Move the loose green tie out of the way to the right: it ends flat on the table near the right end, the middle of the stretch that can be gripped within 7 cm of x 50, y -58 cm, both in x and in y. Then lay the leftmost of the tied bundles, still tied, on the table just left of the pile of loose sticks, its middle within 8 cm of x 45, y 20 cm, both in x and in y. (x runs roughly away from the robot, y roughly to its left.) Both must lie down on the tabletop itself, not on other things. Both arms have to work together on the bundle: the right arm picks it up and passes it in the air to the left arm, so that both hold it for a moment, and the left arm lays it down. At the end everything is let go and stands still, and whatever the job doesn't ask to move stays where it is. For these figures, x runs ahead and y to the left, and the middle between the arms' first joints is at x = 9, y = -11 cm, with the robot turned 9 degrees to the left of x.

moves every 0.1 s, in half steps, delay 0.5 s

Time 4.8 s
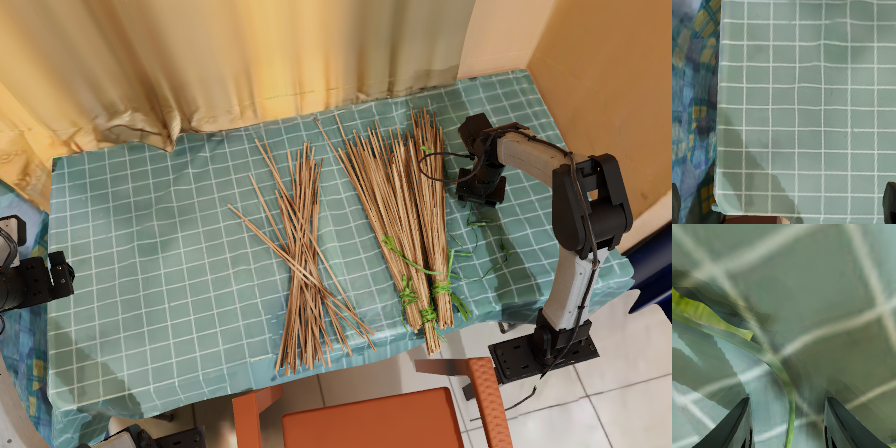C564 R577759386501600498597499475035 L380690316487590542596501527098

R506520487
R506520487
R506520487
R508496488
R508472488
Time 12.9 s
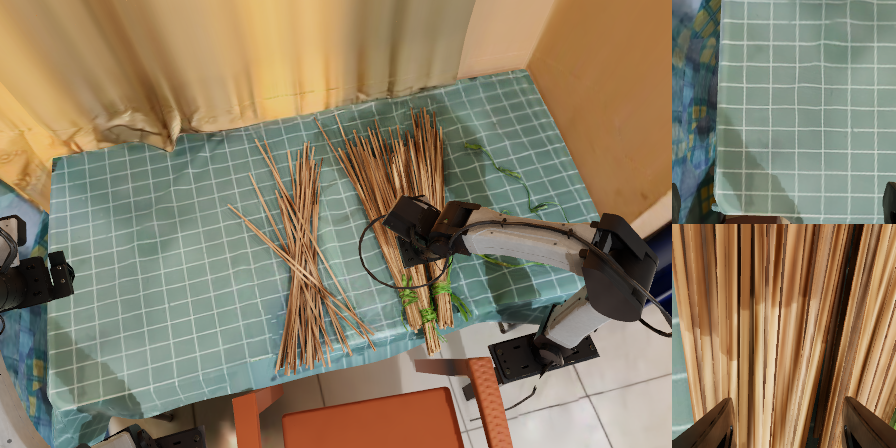C564 R539746352494594533596497527055 L380690316487590542596501527098

R470490500512504508500
R470492500510504508500
R475492504510504508500
R481490506508504509500
R485488507508504509500
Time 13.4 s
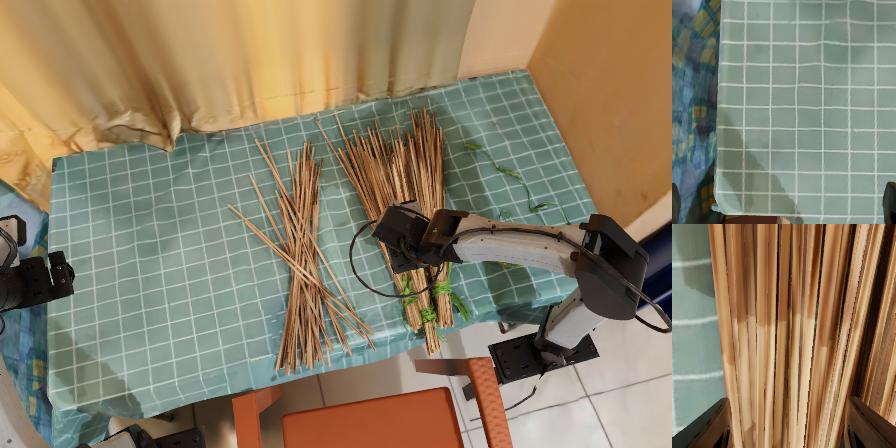C564 R534746350493593535596497528055 L380690316487590542596501527098

R485488507508504509500
R487488508508504507500
R487488508508504507500
R487488508508504507500
R485488507508504509500
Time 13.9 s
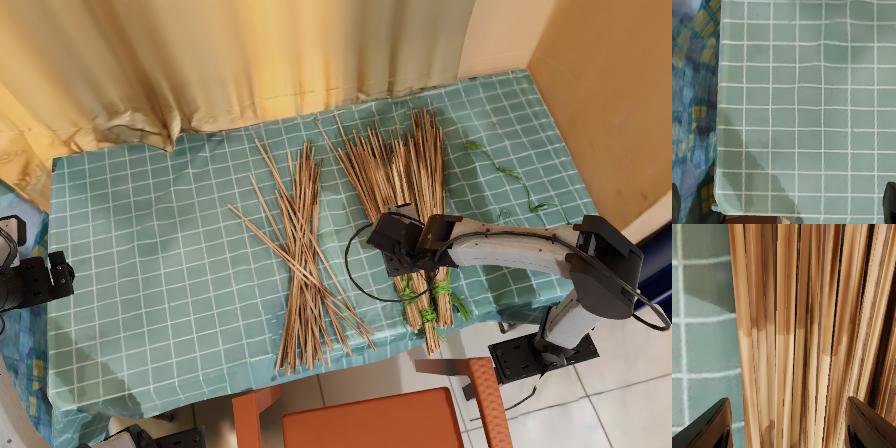C564 R533746350493593537596496528055 L380690316487590542596501527098

R485488506508504509500
R487490506506502506500
R490490505504502506500
R490490505504502506500
R490490505504502506500
R490492503504502506500
R490492505504502506500
R490492503504502506500
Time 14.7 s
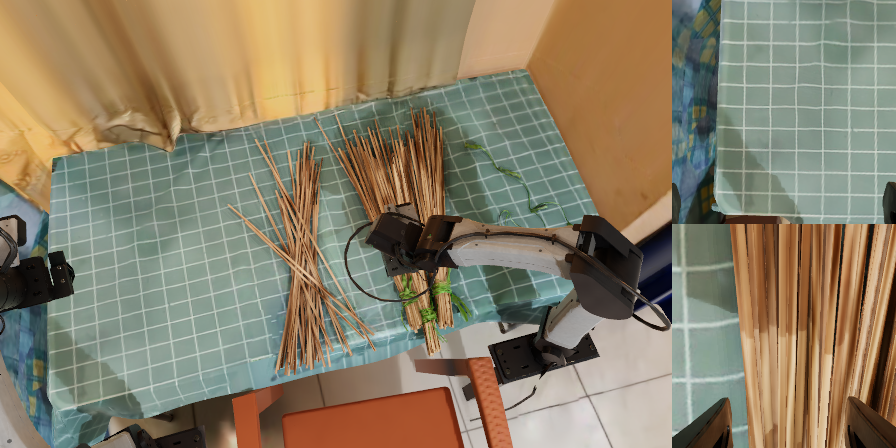C564 R532746350492592538596497527055 L380690316487590542596501527098

R490492503504502506500
R490492503504502506500
R490492503504502506500
R490492503504502506500
R492492504
R494494504
R497494503
R497494501
R499496502
R492516499502496501500
R485536499502492501500
R488548498500492500500
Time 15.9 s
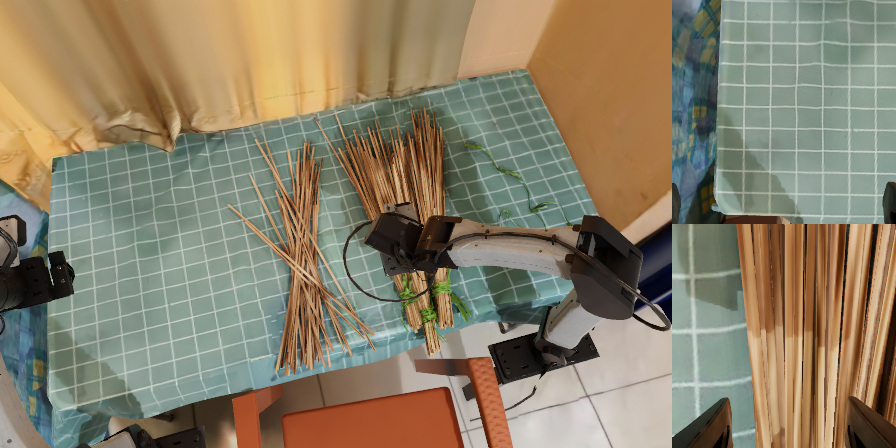C564 R531745350491592539597498526055 L380690316487590542596501527098

R499558497499494497500
R503550497
R501540498
R499530497
R499524496
R494522492
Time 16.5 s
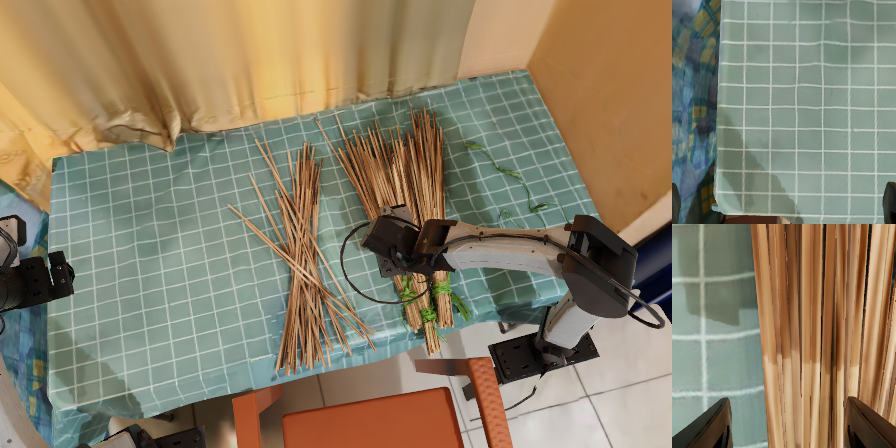C564 R529750351490591540596499527055 L380690316487590542596501527098

R489522488498496495500
R487524487498496495500 L524508510499496497500
R486522491 L549516523496492492500
R491514497 L569524532495488490500
R492506499 L573526533494482487500
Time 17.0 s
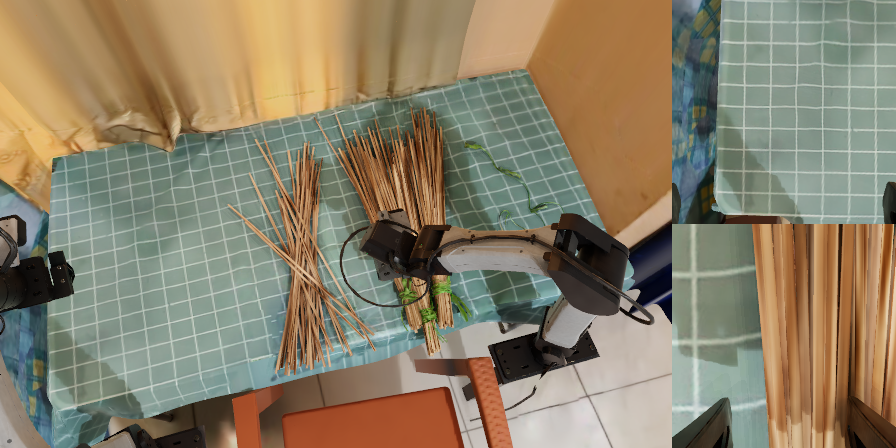C564 R528753351488591540596501527055 L380690316487590542596501527098

R494502500 L567530533494476487500
R494502500 L540522524494476492500
R494502500499500502460 L540522524494474492500
R494502500499500502460 L548522527494474492500
R494502500499500502464 L562526534495476490500
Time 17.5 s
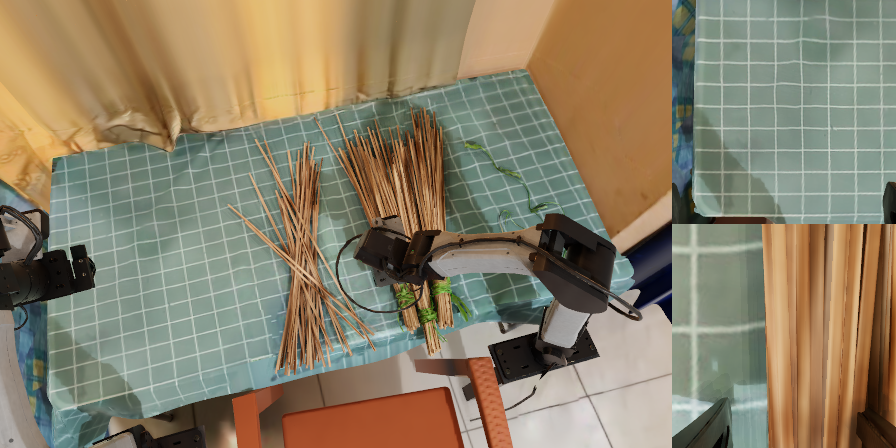C564 R527757349490591539596498529055 L391692321491591541596497527098

R494502498499500502473 L546520526496480492500
R494484498499500502473 L543518528498478493495
R494464498499498502473 L550518528496476492495
R496448501 L564522535497476490500
R498452499 L547514529498482493500
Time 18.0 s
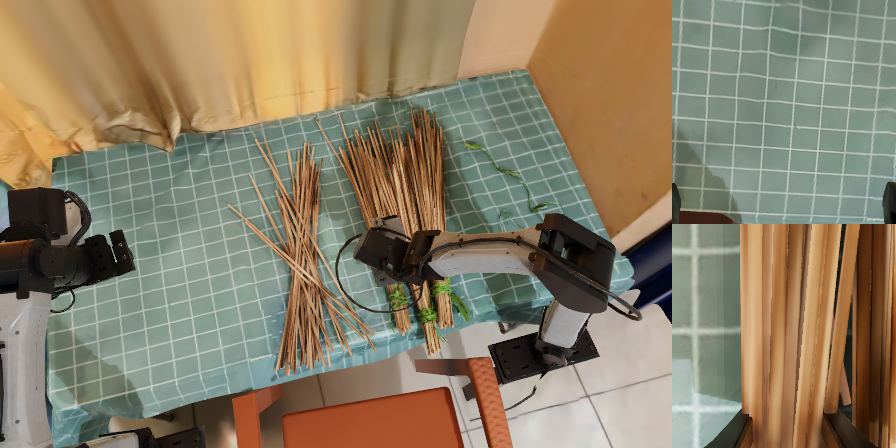C564 R527757349490591540596498529028 L404697326494593535593493535098

R494436494502496501490 L547508531501480492500
R489418490503492499490 L550504534501478492500
R481398487504490499490 L564510541499478491500
R488416492506492502490 L551510530498482493500
R486440485508486496490 L549512529498482493500
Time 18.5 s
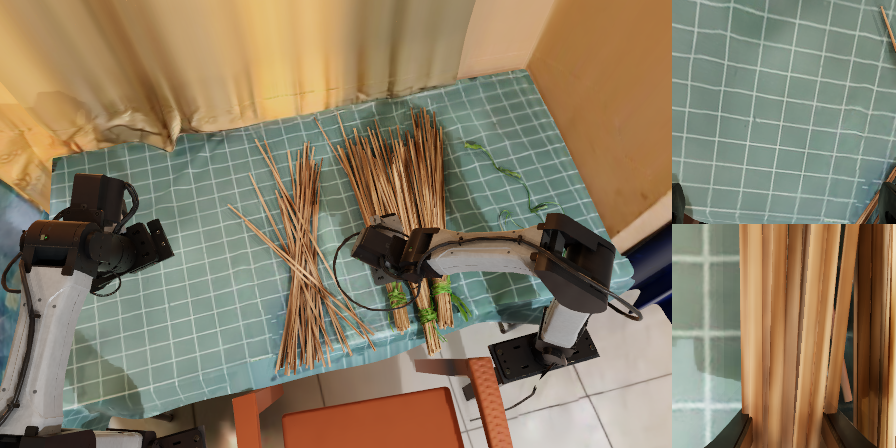C564 R525754349490592539596498529028 L417704331497595530590489542094

R478462478510478491490 L554510529499480491500
R459466471513472487490 L567512538497480490500
R466476482512476489490 L554512529498484493500
R467488486513478487490 L554514529496482492500
R468492487514476484490 L556514528495482490500
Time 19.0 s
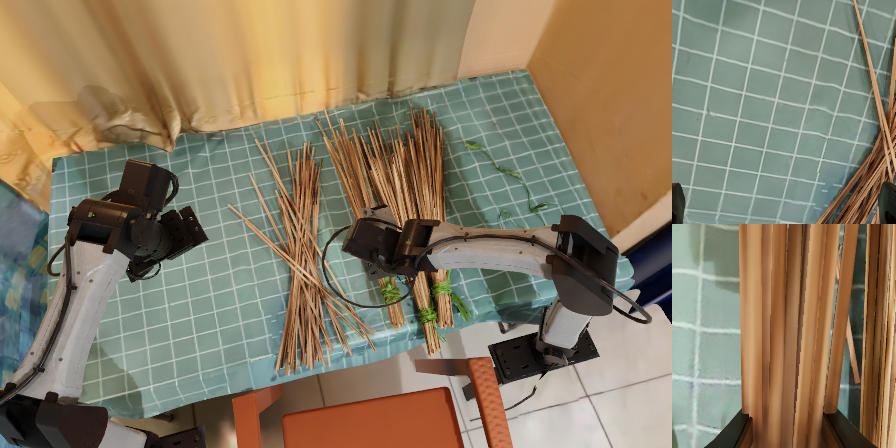C564 R520741346488591539594498534028 L429707338500596527585485551094

R455488483518472485490 L571516535496480488500
R466486488515478488490 L556516521495486490500
R465484486515476488490 L557518519493484489495
R463484490515476488490 L557514524493484489495
R458484488517474489490 L564514528495484490500
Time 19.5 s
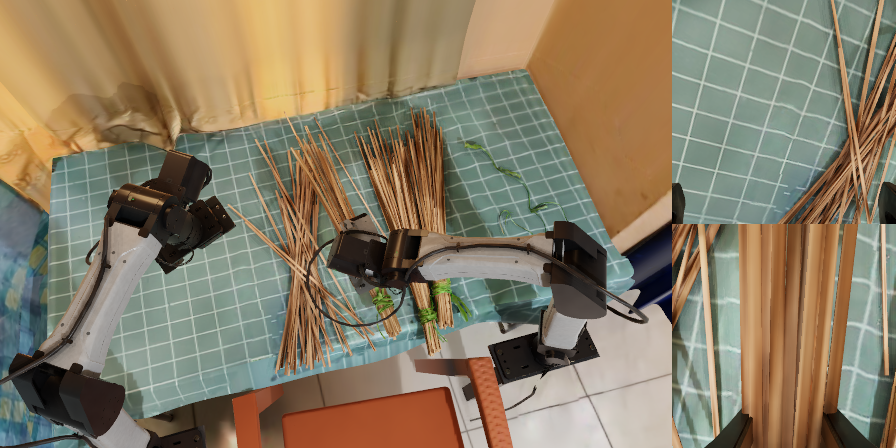C564 R511738341486590541588493547028 L439710344503596526580482557094

R466488488515478488490 L557520518492486491500
R474490489514480490490 L547520510490488492500
R479488495513484492490 L537512510492488493500
R483488501513486492490 L531508508493490496500
R483488501511488493490 L525510500492492497500
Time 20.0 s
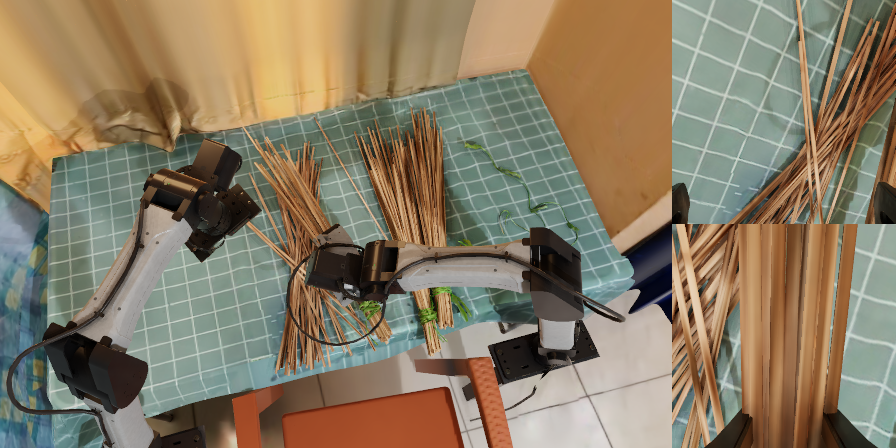C564 R500737335483588544578485561028 L453715351508597525574478564090

R487490502511490493490 L522512497492492499500
R489490502508492494490 L518510498492494499500
R490492503508492494490 L515510499492494499500
R490490503508492494490 L516510497492494499500
R490490503510492495490 L516512497492496499500
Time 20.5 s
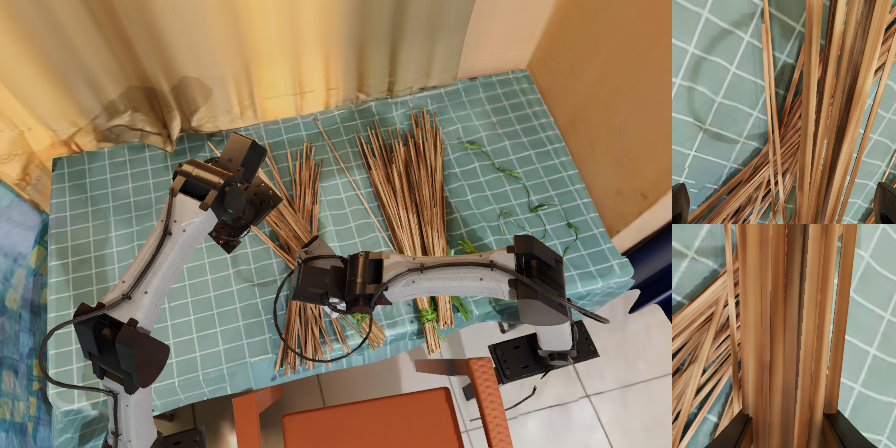C564 R495736332481587545571480567028 L461717355511596524569476568090

R492492504510494497490 L513510494492496499500
R496492505507496498490 L507510492493498502500
R499492508507498498490 L501506490493498502500
R499492508507498498490 L501506490493498502500
R499492508507498498490 L501506490495498502500
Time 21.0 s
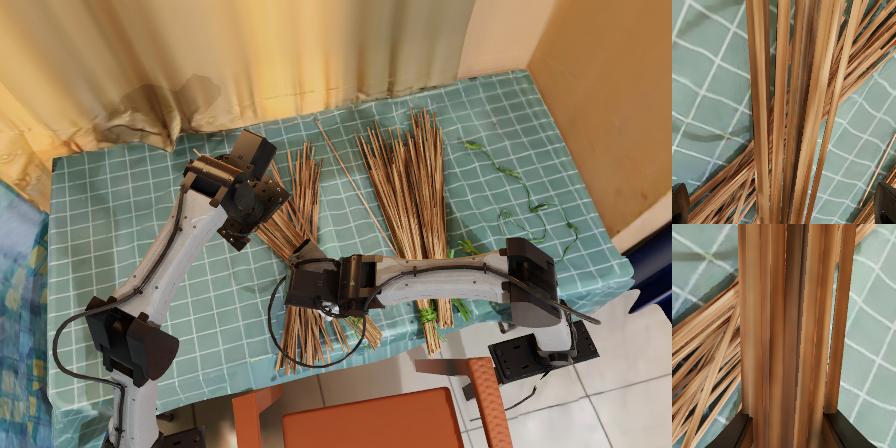C564 R493736331481587546568478570028 L464718356512596523567475570089

R499492508507498498490 L501506492495498502500
R499492508506498500490 L501506492495500502500
R499494508 L499506491495500502500
R497494508 L499506491495500502500
R498494506 L499506491495500502500
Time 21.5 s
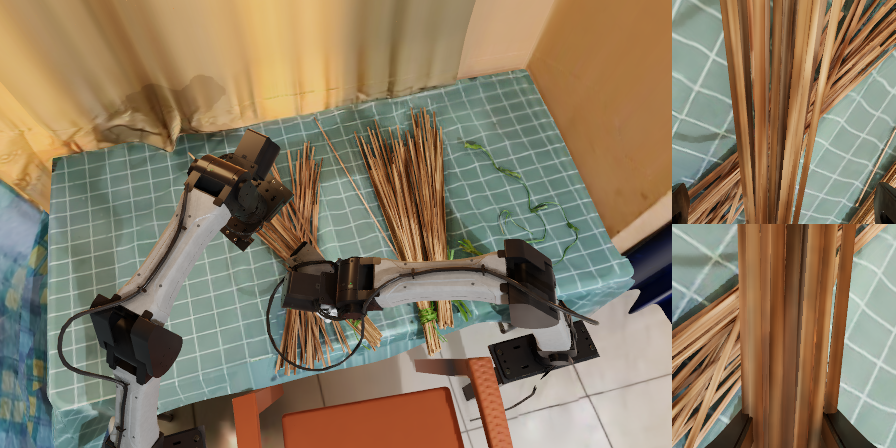C564 R493736331481587546567477571028 L465718356512597523566475571090

R498494506 L499506491495500502500
R498494506 L501506492495500502500
R498494506 L501506492495500502500
R498494506 L500506494
R498494506 L499504496
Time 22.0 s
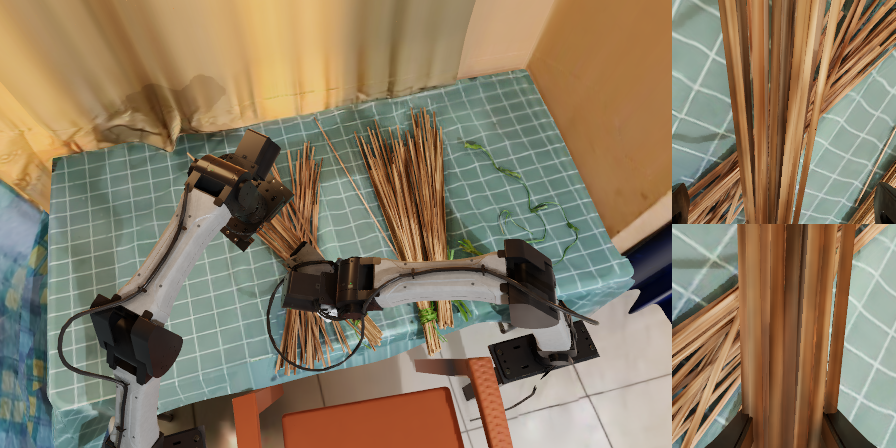C564 R493736331481586547566476571028 L465718356512597523566475571090

R499496504 L501504496
R497496501 L501504496
R497496501 L501504498
L501504496
L501504498
L501504498
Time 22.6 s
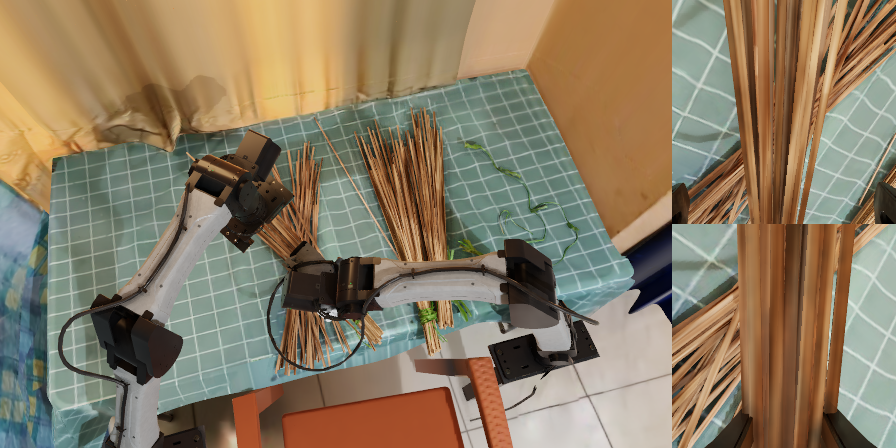C564 R493735332482586548566475571028 L465718356511597522567476571089

L501504498
L501502498
L501504498
L501502498
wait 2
L503524503497500501493
L506546508497500501493
L508570513497498501490
L511584518497498501493
L512566521
L512550521
L509536516
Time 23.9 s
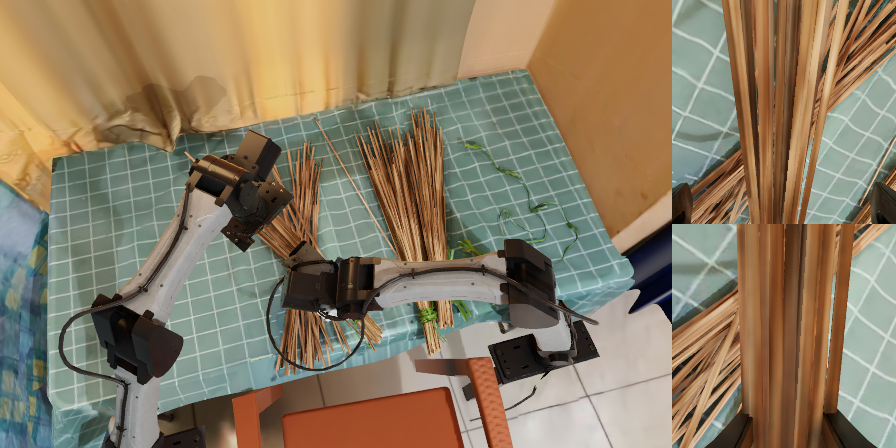C564 R493735332481585548566475571028 L465721356511597521567477571082

L507532511
L504526506
L503518503
L502514501500500500460
L502514501500500500460
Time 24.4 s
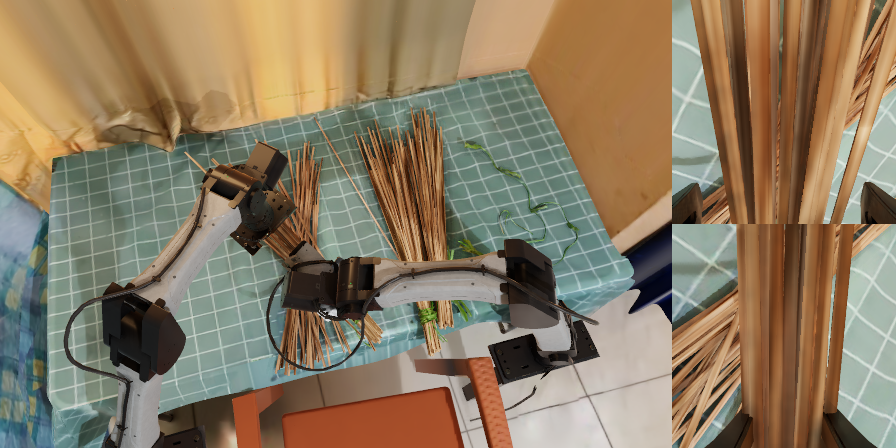C564 R493735332481585548566475571028 L466732358510597520566478572077

L501514498497500501460
L501512498497500501460
L501512498499500502460
L501512498499500502460
L501512498
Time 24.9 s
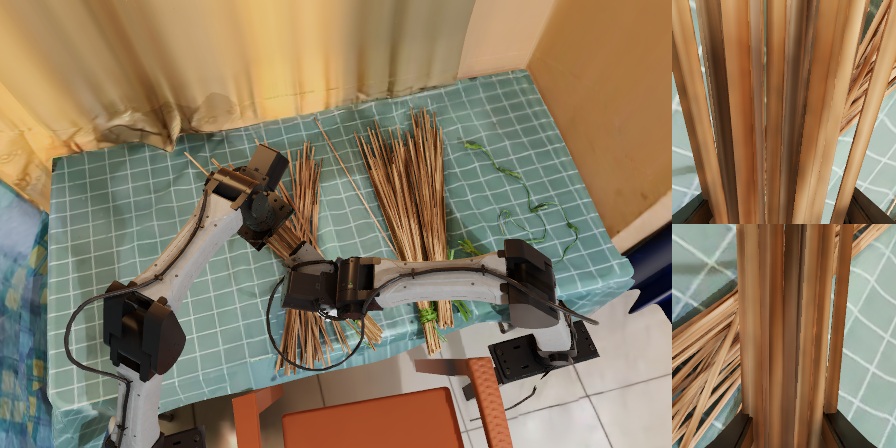C564 R493735332481585548566475570028 L466733359511597521566477571046

L501512498
L501512498
L499512497
L498510499
R496498501 L497506501
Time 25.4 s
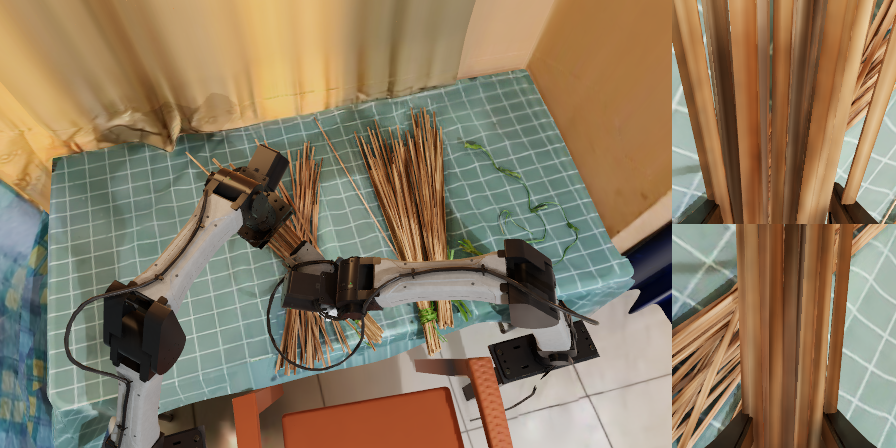C564 R493735332482586548566474570028 L466733359511597521566477571046

R495496502 L497504503
R495496502 L497504503
R495496502 L497504501
R495496502501500503540 L497504501
R495496502501500503540 L497504501
R496498501500500500537 L497502501
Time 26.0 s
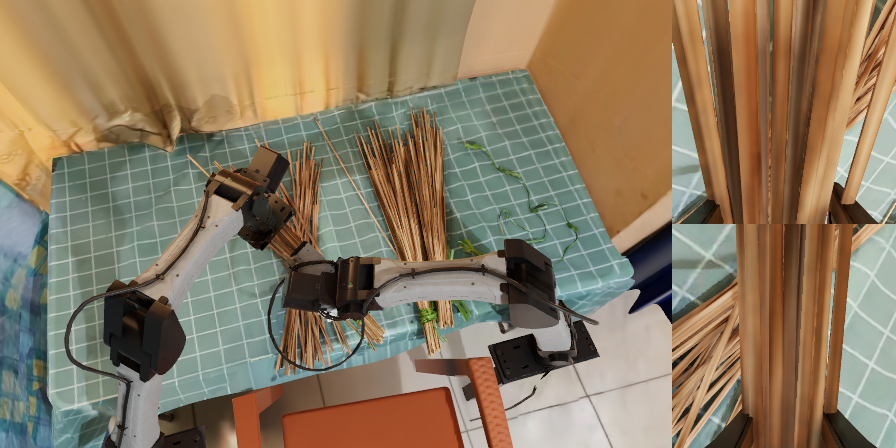C564 R493736332482586548566474571028 L467734358512597520566477572046

R507502498498500495507 L497496503
R514506496496500492500 L496492505
R516512495497500490500 L497492503
R518512496497500490500 L497492503
R518514496497500490500 L497492503
R525494483495500490500 L497492503
R531474471496500488500 L497492503
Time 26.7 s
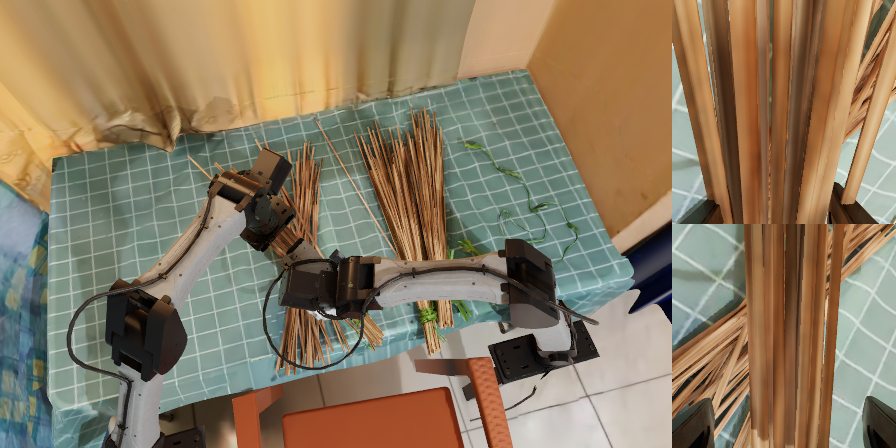C564 R490734333478584549567477570072 L467736358510597520566478572046

R547452461493500489500 L497492503
R563438458492502491500 L497492503
R571444465491504489500 L497492503
R589468486487504489507 L480494504498506499490
R602496503483504488507 L464496507497512501490
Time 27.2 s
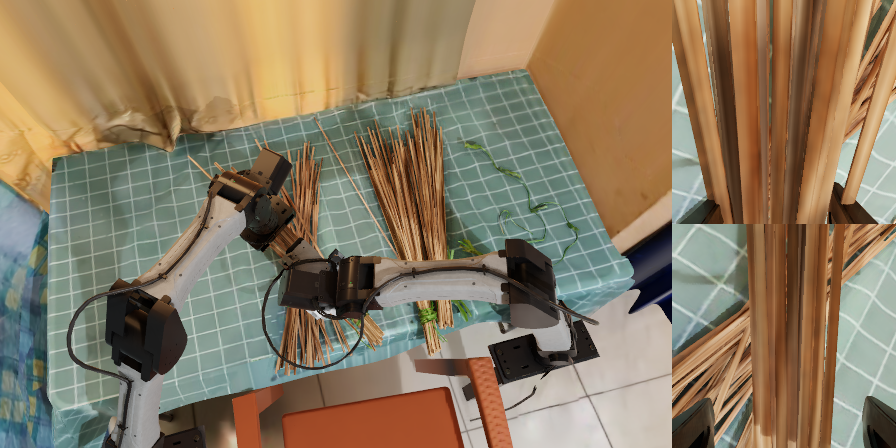C564 R490732332477584550567477570072 L467736358510597520566478572046

R611518510479504487500 L458498505495516502490
R606524517476504490506 L437502506492522506490
R598528517475500493506 L425506504489530507490
R589532511473498493500 L425506502487532506490
R588528509472496495505 L422508501487536508490
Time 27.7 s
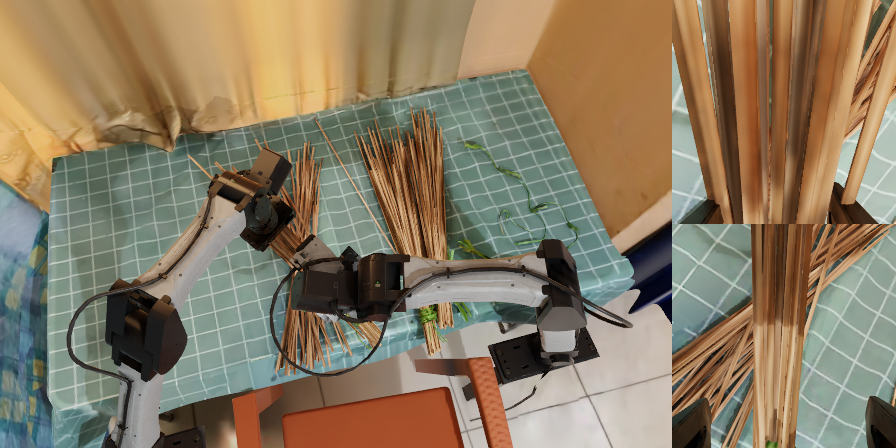C564 R498718328472583548567481571078 L466736359510597520568478570046

R586528508472496497505 L422508501485540507490
R583532505472494495500 L429502503488538504490
R568530498475492493500 L427498504490538505490
R552532490477492494500 L421498503488540504490
R541534485477492492500 L428498501488538504490
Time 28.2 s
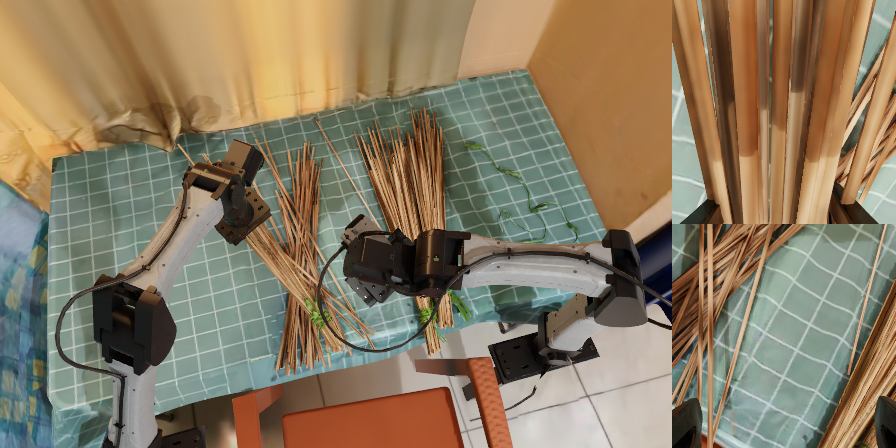C564 R518716336471586541572491569087 L449738361506599513579487561046

R532536481480492489500 L425508502487538506490
R522534480482494490500 L424516499487538506490
R516534478485494488500 L433516498487536506490
R516534478485496488500 L444534498490530505490
R515532480485496488500 L454550499492526504490
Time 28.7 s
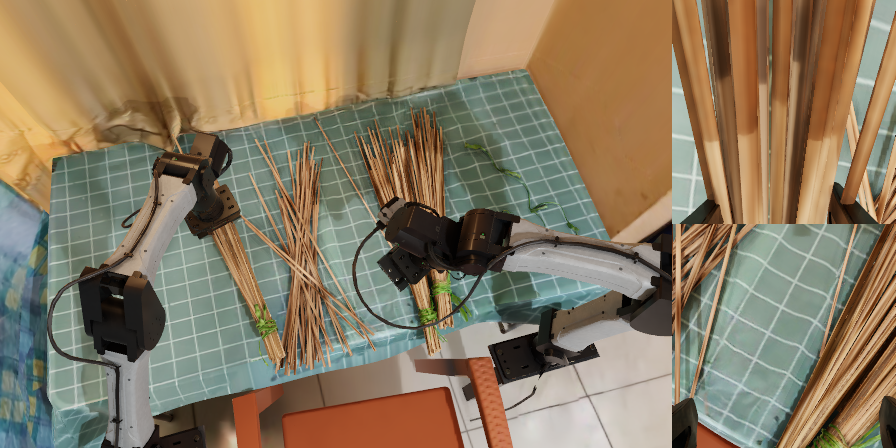C564 R529716340468588536572498570088 L434740364504600506589494544046

R515532480485496488500 L472564497495518502490
R517532481487496489500 L484578497496512501490
R517532481487498489500 L492566499497508501490
R517532482487498489500 L496550505
R517532482487498489500 L495532509
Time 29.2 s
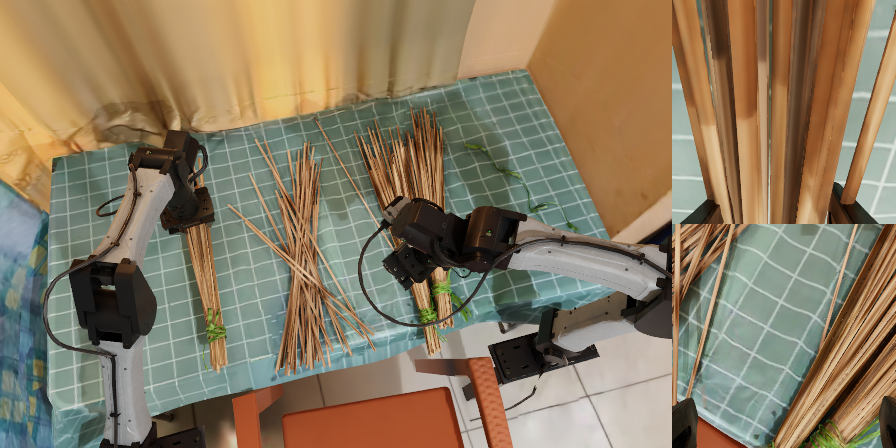C564 R529716339468588534571499570088 L423746365501600500595499530046

R517532482487498489500 L496532505
R517532482485498488500 L497526497
R517532482485498488500 L496526492
R517532481485498488500 L496526492496500499527
R517532481487498489500 L496526492496500499527
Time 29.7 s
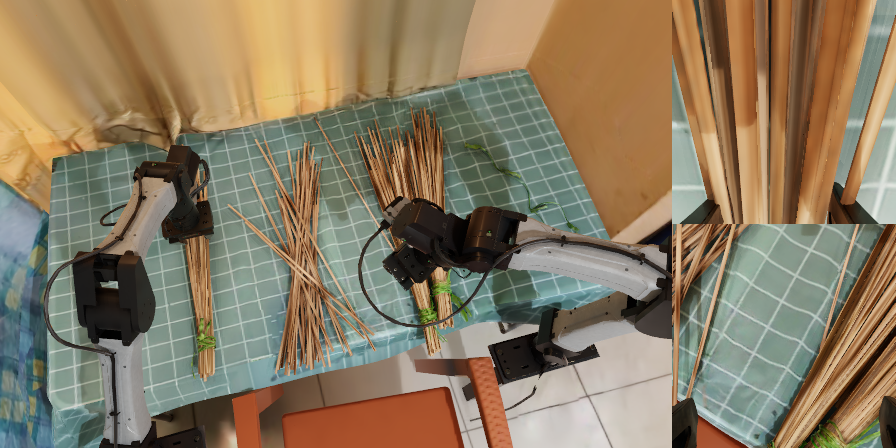C564 R529716339467588534571499571088 L421757365500600499597500525046

R517532481487498489500 L496524492496500499523
R517530481487498489500 L496514494
R517530482487498489500 L497510497
R517530482487498489500 L496508494
R517530481487498487500 L496482492
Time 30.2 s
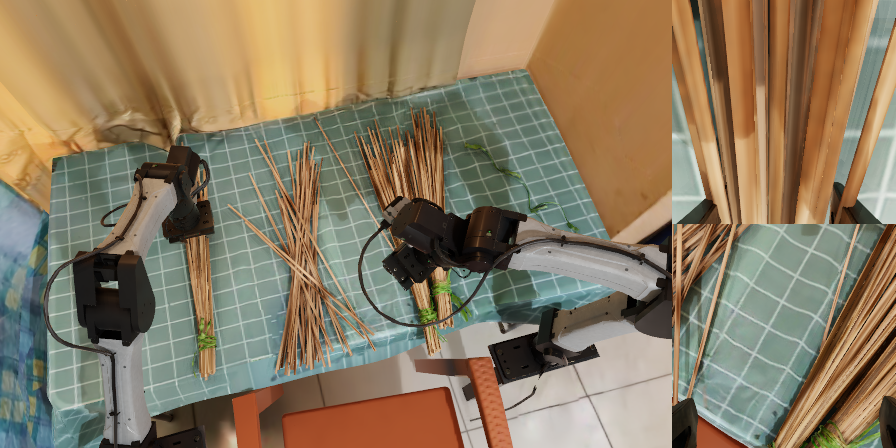C564 R529716339467588534571499571088 L421758365500600500597500525071

R517530481487498489500 L496456492
R517530481487498489500 L493428489500500500505
R517530482487498489500 L492406487506500500505
R517530482487498489500 L491398478508500503500
R517530481485498488500 L491406482510500501500
R517530482487498487500 L488408479516500503510
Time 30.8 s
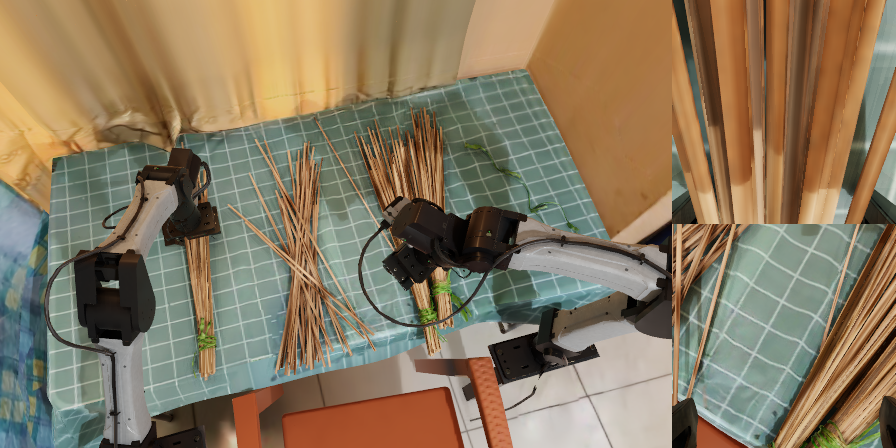C564 R529716339467588534571499571088 L421757365500600500597500525072

R517530481487498487500 L487418476520500505510
R517530482485498488500 L487428470520500505505
R517530482487498489500 L488434479522500503500
R517530481487498487500 L491442490522500503500
R517530482487498487500 L495456496518500502500
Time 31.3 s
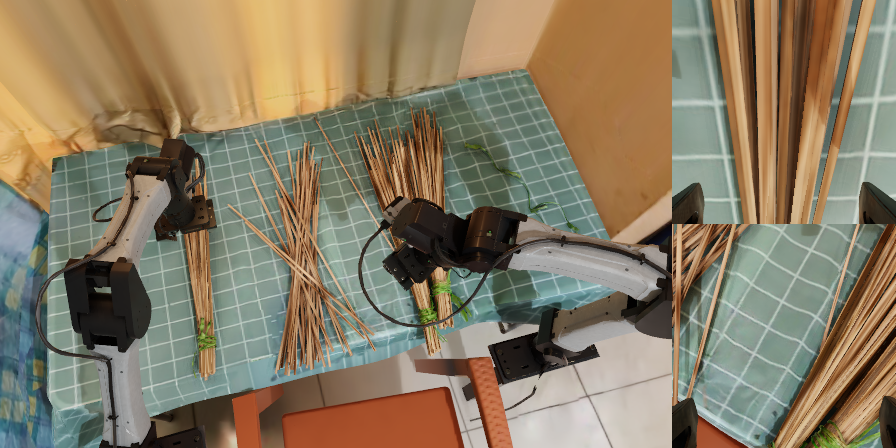C564 R529716339467588534571499571088 L421746364499600504597500525080

R517530482487498487500 L494462498516502503505
R517530482487498487500 L495464496514500503505
R517530482487498489500 L494460494514500503500
R517530482487498489500 L494456492515500501500
R517530482487498487500 L494456492515500501500
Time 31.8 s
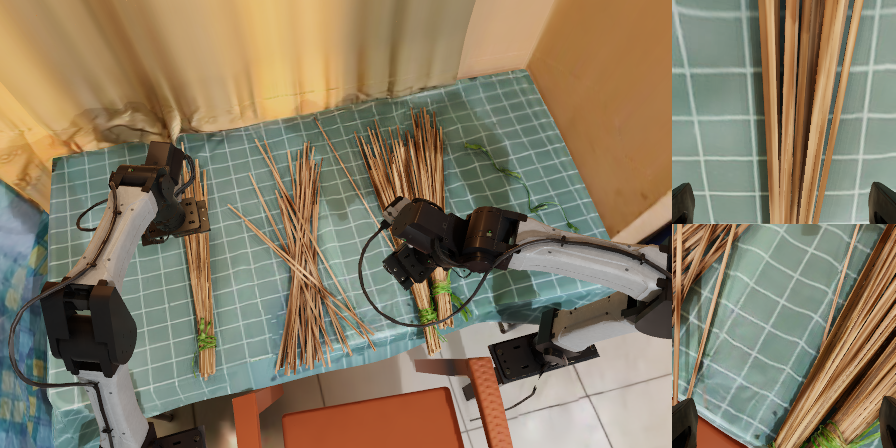C564 R529716339467588534571499571088 L419738359496599512597500525085

R517530482487498487500 L496460494515500501500
R518528485487498487500 L497466497512500502500
R518530485487498487500 L496472499508502501500
R516528484487498487500 L496476499506500500500
R516528484489498488500 L499476497506500500500
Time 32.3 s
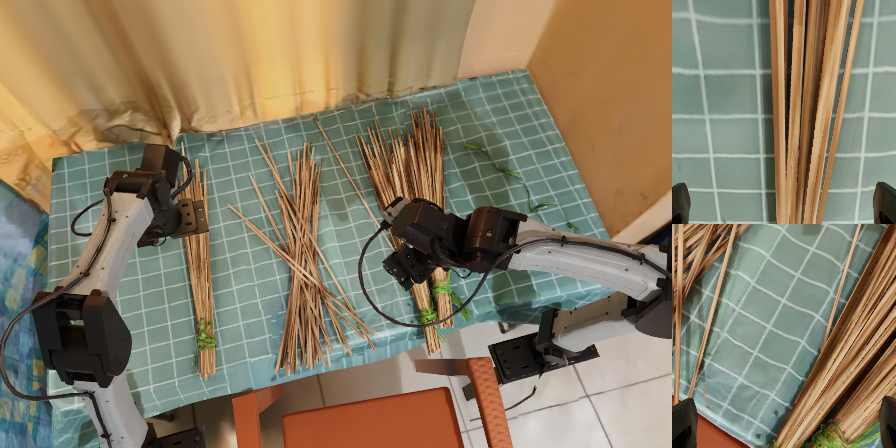C564 R529716339467588534570499571088 L418735357495598517597501526089

R518528485489498488500 L499476497506502500500
R517528487489498488500 L499476497506500500500
R516528484489498488500 L499476497506500500500
R516528484489498488500 L499476497506500500500
R518528485489498488500 L499476497506500500500
R517528487489498488500 L499476497507500498500
R517528487489498488500 L499478497507500498500
R516528484489498488500 L499486497
R516528484489498488500 L500494500
R517528487489498488500
R517528487489498488500
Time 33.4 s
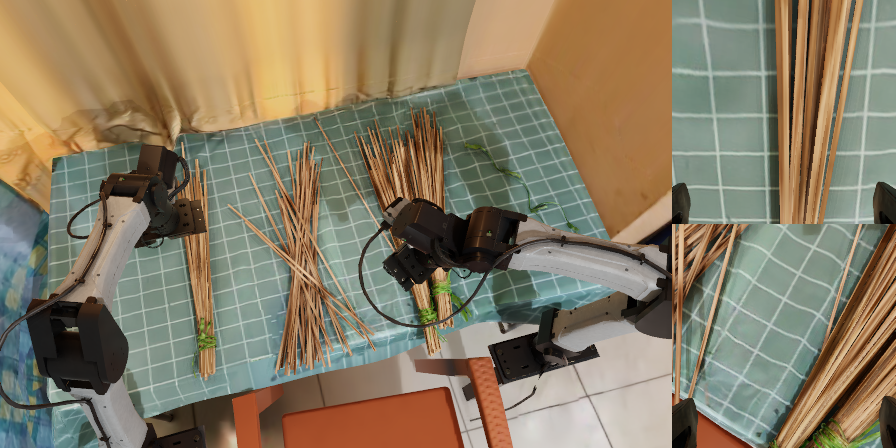C564 R529717339467588533570500571088 L417732357494598520597501526089

R516528484489498488500
R516528484489498488500
R518528485489500488500
R517528487489500488500
R517528487489498488500
R515528486489498488500
R516528484489498488500
R518528485489500488500
R517528487489500488500
R517528487489500488500
R518528485489500488500
R516528484489498488500
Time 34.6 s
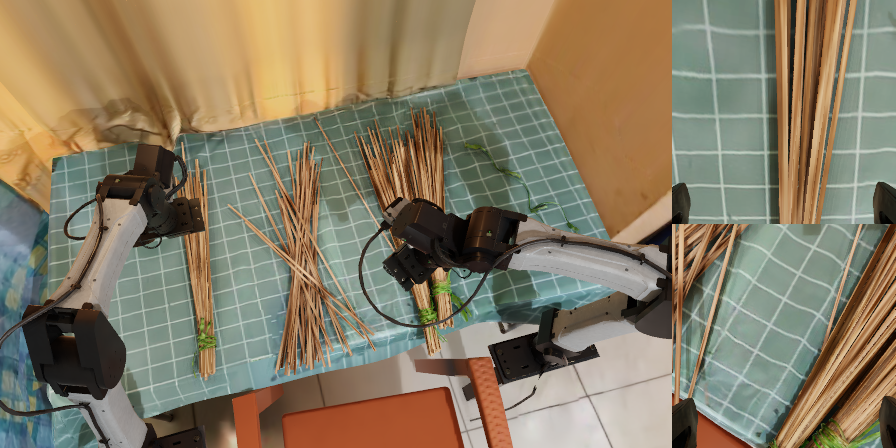C564 R529717339467588533570499571088 L417731357494597522597500526089

R515528486489498488500
R517528487489500488500
R518528485489500488500
R518528485489500488500
R517528487489498488500
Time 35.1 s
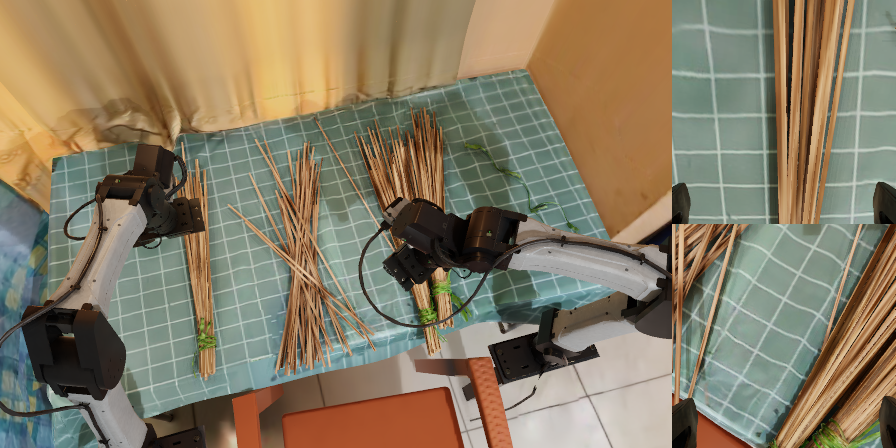C564 R529717339467588533570499571088 L417731357495597522597500525089

R517528487489498488500
R516528484489500488500
R515528486489500488500
R517528487489500488500
